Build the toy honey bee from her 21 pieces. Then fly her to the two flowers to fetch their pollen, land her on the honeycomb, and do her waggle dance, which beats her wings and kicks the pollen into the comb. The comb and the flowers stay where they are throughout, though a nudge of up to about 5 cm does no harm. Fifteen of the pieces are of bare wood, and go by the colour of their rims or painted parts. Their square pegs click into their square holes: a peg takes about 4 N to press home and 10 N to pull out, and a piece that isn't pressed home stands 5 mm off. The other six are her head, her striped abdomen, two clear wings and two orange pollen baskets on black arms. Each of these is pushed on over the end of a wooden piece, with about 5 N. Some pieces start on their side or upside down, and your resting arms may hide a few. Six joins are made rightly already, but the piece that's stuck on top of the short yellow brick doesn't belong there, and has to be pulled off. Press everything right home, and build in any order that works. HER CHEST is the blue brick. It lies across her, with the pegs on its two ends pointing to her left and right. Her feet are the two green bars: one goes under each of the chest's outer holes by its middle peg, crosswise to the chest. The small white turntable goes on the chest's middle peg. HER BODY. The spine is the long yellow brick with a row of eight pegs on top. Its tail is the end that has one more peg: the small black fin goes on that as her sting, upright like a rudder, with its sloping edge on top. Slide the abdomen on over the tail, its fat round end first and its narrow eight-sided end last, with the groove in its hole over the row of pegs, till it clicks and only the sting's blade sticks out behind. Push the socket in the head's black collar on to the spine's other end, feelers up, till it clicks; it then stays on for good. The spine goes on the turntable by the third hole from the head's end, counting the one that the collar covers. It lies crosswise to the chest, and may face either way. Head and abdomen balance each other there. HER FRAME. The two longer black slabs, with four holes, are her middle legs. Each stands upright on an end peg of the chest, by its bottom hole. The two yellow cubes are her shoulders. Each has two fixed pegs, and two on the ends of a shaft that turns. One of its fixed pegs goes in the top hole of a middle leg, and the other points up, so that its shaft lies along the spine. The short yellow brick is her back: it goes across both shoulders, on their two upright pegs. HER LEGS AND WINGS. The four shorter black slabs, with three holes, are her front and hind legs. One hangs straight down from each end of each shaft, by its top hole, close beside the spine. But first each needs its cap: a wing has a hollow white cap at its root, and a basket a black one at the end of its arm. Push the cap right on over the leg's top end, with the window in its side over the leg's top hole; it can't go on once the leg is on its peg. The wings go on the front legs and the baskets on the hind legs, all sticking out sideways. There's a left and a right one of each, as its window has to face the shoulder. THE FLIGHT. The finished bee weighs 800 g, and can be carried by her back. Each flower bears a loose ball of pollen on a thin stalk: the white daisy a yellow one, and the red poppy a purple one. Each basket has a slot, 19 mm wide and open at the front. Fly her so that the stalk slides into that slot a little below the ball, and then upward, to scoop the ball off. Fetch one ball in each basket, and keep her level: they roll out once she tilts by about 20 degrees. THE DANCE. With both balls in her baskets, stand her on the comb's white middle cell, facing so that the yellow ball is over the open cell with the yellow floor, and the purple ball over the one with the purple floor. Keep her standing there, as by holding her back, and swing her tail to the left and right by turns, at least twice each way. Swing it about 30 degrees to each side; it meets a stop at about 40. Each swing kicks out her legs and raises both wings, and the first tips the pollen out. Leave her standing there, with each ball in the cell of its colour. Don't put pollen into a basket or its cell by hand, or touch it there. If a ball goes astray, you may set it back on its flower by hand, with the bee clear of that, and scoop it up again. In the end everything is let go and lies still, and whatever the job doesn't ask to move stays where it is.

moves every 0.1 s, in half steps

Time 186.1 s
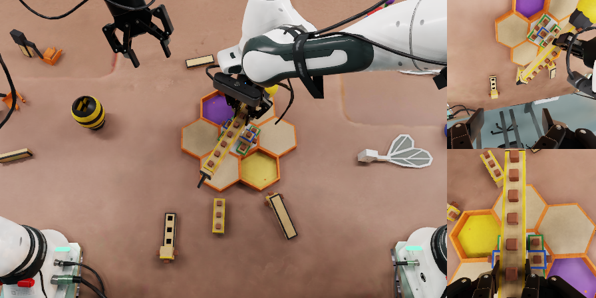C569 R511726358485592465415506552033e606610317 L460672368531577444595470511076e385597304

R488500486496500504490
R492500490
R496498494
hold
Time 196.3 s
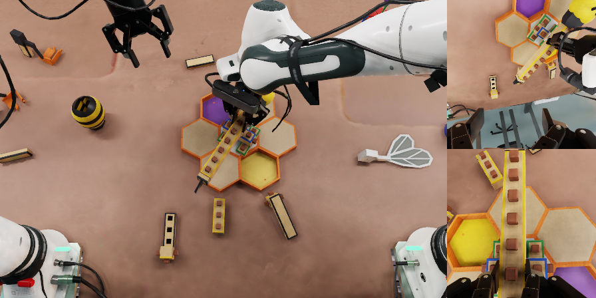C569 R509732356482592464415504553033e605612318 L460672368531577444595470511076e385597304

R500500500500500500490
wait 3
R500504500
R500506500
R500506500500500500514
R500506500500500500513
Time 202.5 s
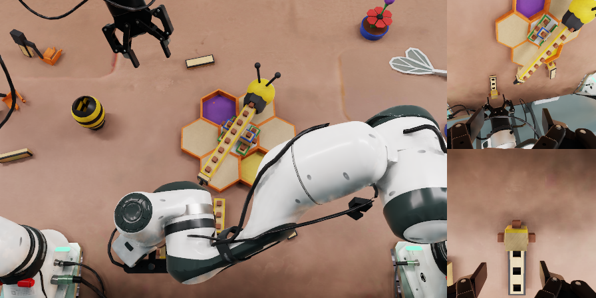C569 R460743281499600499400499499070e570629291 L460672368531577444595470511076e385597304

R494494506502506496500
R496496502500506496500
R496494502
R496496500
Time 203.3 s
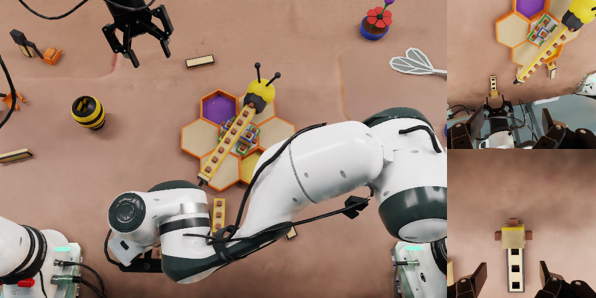C569 R459743281501600500400501502070e569631291 L460672368531577444595470511076e385597304

hold
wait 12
R506514500502500500500
R508528498504500500500
R506544498
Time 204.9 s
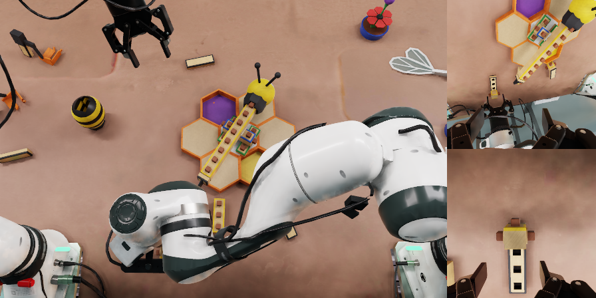C569 R460744281502600500400502501070e569631291 L460672368531577444595470511076e385597304

R500554498
R494558498
R490554500
R488546502
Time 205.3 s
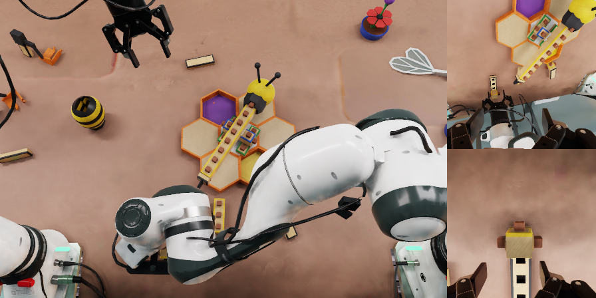C569 R461751281503600500400503501070e567634292 L460672368531577444595470511076e385597304

R486536502
R486530500
R484526500
R484522500
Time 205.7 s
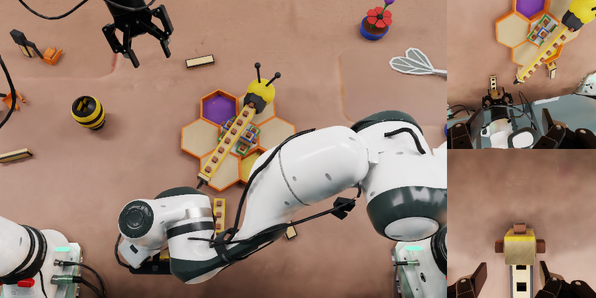C569 R462755281503600500400503501070e567635292 L460672368531577444595470511076e385597304

R484524502
R484526502
R484522502
R482516502
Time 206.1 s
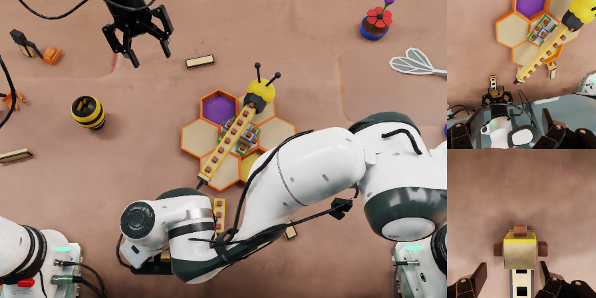C569 R462757281503600500400503501070e566636292 L460672368531577444595470511076e385597304

R482512502
R482508502
R482506502504502506500
R482506502504502506500
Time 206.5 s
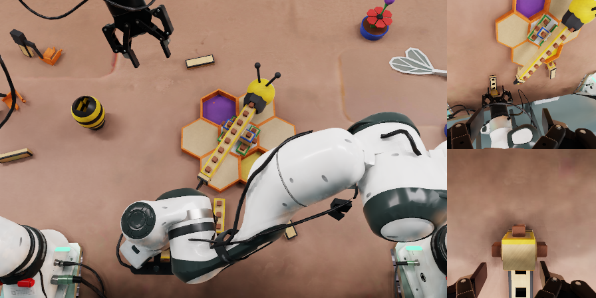C569 R461758281502600501400502501070e566637292 L460672368531577444595470511076e385597304

R484506500
R490506500
R492504500
R494502502
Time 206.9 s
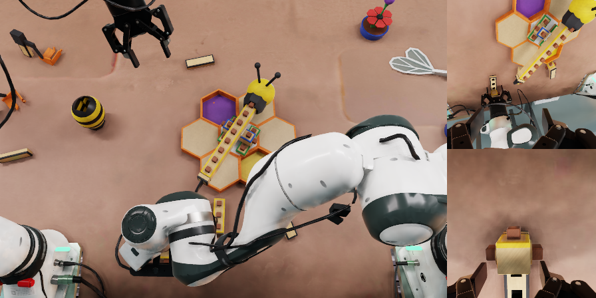C569 R460758281500600502400500502070e565637291 L460672368531577444595470511076e385597304

R496500502
hold
hold
hold
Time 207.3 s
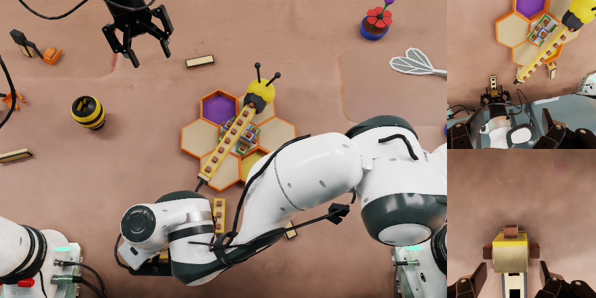C569 R460758281500600502400500502070e565637291 L460672368531577444595470511076e385597304

hold
R502500500498500498460
R502500500498500498460
R502500500498500498460
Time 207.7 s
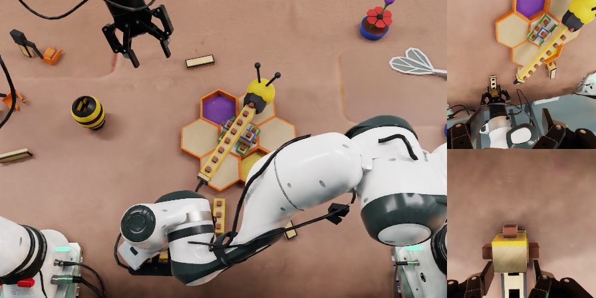C569 R459758281500600502400500502047e565638291 L460672368531577444595470511076e385597304

R502500500498498498460
R504498500498498498461
R504498498498498498468
R504498498498498498468
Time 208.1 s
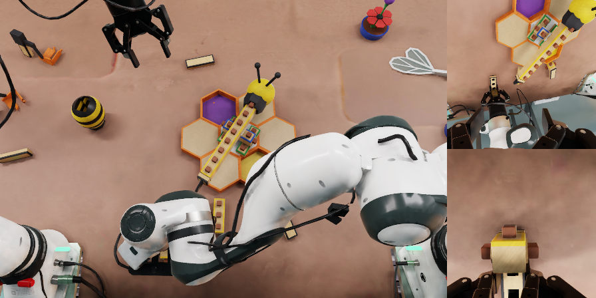C569 R459759281500600502400500502032e565638291 L460672368531577444595470511076e385597304

R504498498498498498468
hold
hold
hold
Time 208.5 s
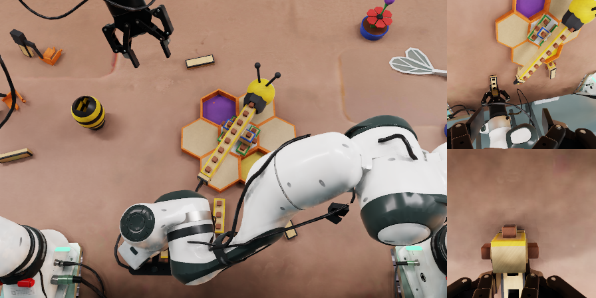C569 R460758281501600502400501501032e565638291 L460672368531577444595470511076e385597304

hold
hold
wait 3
R500474500
R500448502500502500490
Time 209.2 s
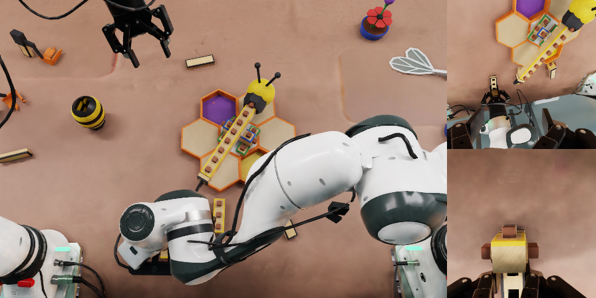C569 R459758281501600501400501501032e566637291 L460672368531577444595470511076e385597304

R504424516498512502490
R510406532498520504490
R514422532498518504490
R524424544498528506490
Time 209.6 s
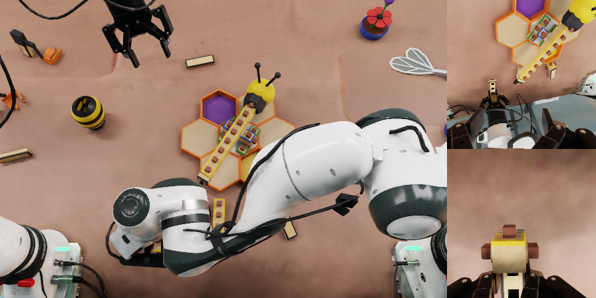C569 R457748285498600499400498507032e568634293 L460672368531577444595470511076e385597304

R534430550498534506490
R538440546498536506490
R540434552498538508490
R540428554496542510490
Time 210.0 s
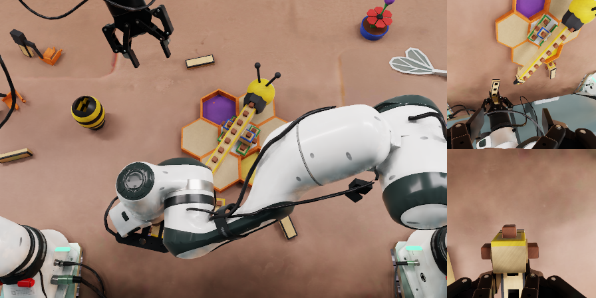C569 R458739293495600497403496523032e572628296 L460672368531577444595470511076e385597304

R538434548496538510490
R542432552496540512490
R544432556496542512490
R542440548498540512490
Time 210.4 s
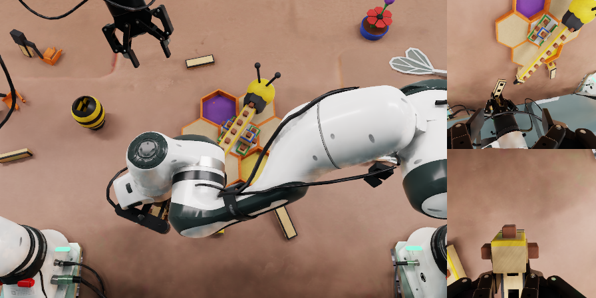C569 R460730302490599494408493540032e578621298 L460672368531577444595470511076e385597304

R546436552498542512490
R546434554496544514490
R546440548496540512490
R550438556496542512490
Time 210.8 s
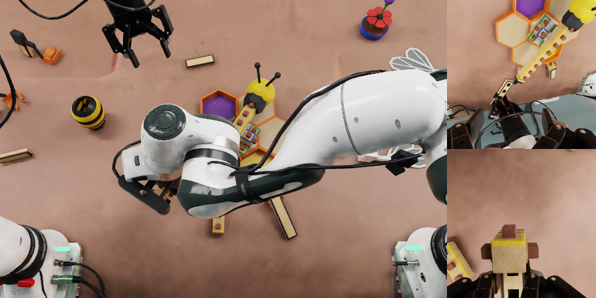C569 R463722310484598493417490555032e584615299 L460672368531577444595470511076e385597304

R552434558496544514490
R548442552498540512490
R552438556496542512490
R554436558496544514490
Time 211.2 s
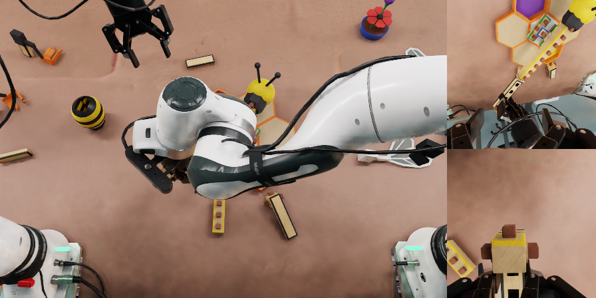C569 R465715317478597493427489568032e590610299 L460672368531577444595470511076e385597304

R552442552496540514490
R556440556496542514490 L512504496494490496476
R560438558496544514490 L524508494486480492476
R558444552498542512490 L530508492482476490478
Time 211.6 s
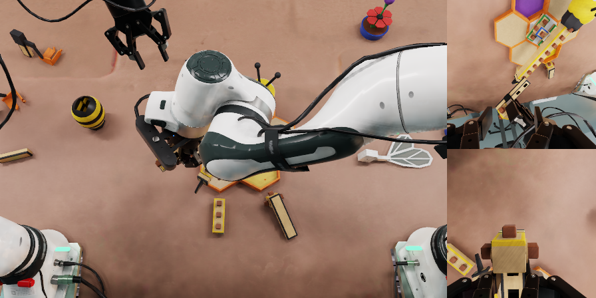C569 R470706326470595493442488581032e597605298 L461673367534576444594469514054e385597304

R562442556496544514490 L536508490476468488494
R564440558496546514490 L542508490472464488500
R562446554496542514490 L540504492474468488500
R568444560496544514490 L540504492474466488500
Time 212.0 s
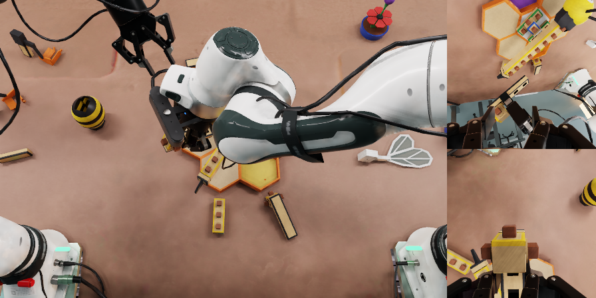C569 R474698334463593495458489590032e604600296 L466675365545567441589466529051e385597304

R570442562496546516490 L542504494472464488500
R568448556496542514490 L538502496474466488500
R572444558496544514490 L538502494472466488500
R576442560494546516490 L540502494470464488500
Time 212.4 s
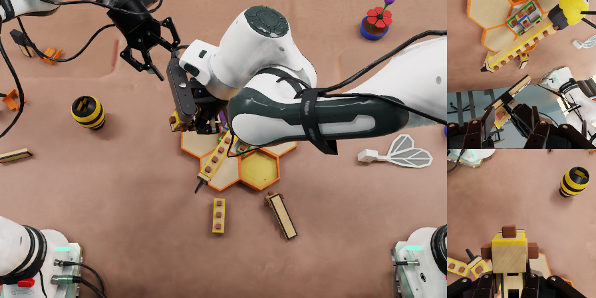C569 R479691342456590497474491596032e609597293 L471676364556558441582466545051e384597305

R572448554496542514490 L536500496474466490500
R578446558496544514490 L536500496472464488500
R582444558494546516490 L538498496472462488500
R576450552494542516490 L532496496474466490500
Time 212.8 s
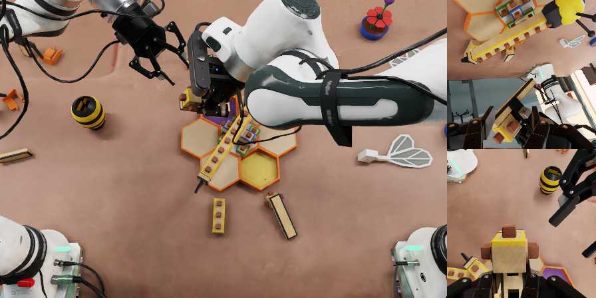C569 R485684348451587500489494599032e614594290 L476678363566549443574467559051e384597305

R584448554494544516490 L532496494472466490500
R588446556494546516490 L536494494470464488500
R582452550494542514490 L532494496474466490500
R568466534498534510490 L536498494472464490500
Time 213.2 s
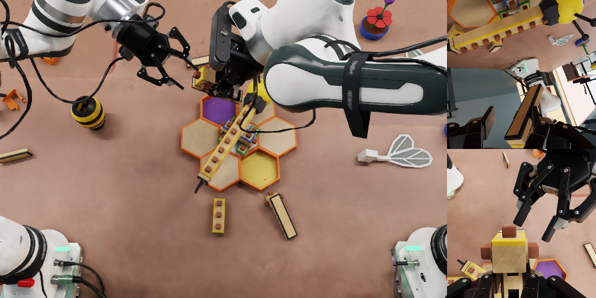C569 R493677357444583505507499600032e620592285 L481680362578538449562472573051e384596304

R552480520500524506490 L542498494468460488500
R538490508500518504490 L548498492464456486500
R532494506500514504490 L550502488462454486500
R530492508502514504490 L548502488464456488500
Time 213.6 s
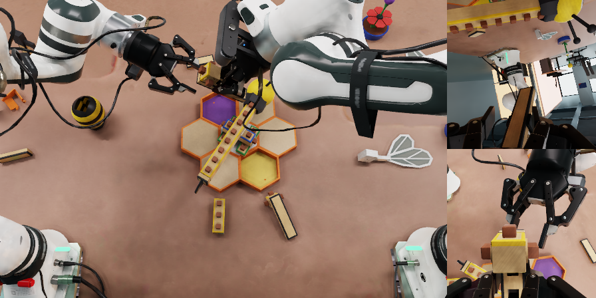C569 R495676357444582506510500599032e621591283 L487682361589524461544480587051e384595302

R530492510502514504490 L542500490468462490500
R530492506502512502490 L536496492472468490500
R524494500502508500490 L524490496480476494500
R514496496 L522490500482480494500
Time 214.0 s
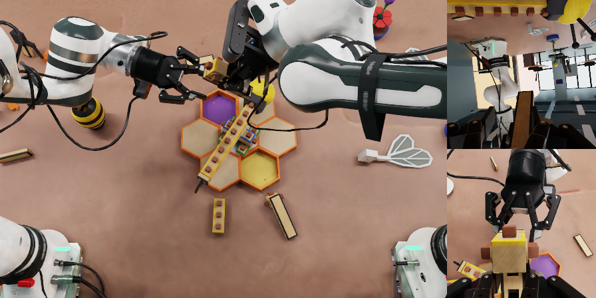C569 R498675359443582510516499599032e623591281 L492684359594517471531489594051e384595300

R504500494 L520488502484480494500
R496502498 L524488504482478494500
R494504502 L526490500482478494500
R494504504 L526490498482478492500
